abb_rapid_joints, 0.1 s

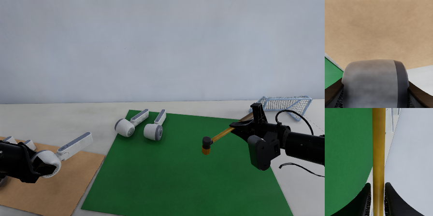R joints -15 104 -30 -64 -56 -72, 378 -216 133, 71 56 -44, 32 30 90, 13. L joints 37 79 -34 -44 42 -87, 266 319 90, 44 -28 -85, 54 84 0, 51. Camera 11 5 470, 81 1 -59, 2 -100 2
T_ROB_R: MoveAbsJ [-15.5,104.3,-30.3,-63.8,-56.3,-72.1], vmax, fine, tool0;
T_ROB_R: g_MoveTo 12.6;
T_ROB_L: MoveAbsJ [36.6,78.5,-33.8,-44.1,42.1,-86.6], vmax, fine, tool0;
T_ROB_L: g_MoveTo 51.1;

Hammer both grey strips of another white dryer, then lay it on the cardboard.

T_ROB_R: MoveAbsJ [-17.3,104.5,-31.3,-66.2,-57.1,-70.7], vmax, fine, tool0;
T_ROB_R: g_MoveTo 0.0;
T_ROB_L: MoveAbsJ [44.3,77.7,-33.9,-43.4,43.0,-87.2], vmax, fine, tool0;
T_ROB_L: g_MoveTo 46.3;
